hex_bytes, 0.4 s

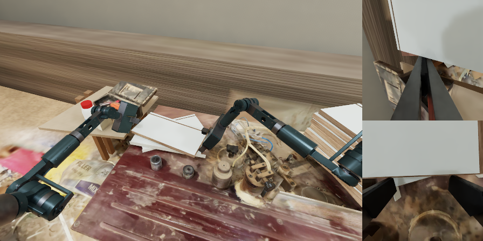R 118 622 571, -35 92 18, 46 0 89, 80. L -233 617 741, 39 68 62, -33 73 -60, 0. Base. Camera 684, 0 64 77, 100 0 0

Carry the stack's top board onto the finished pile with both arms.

8047EF85A80081B80500083E85085C7F68147F4FFF7FD803800
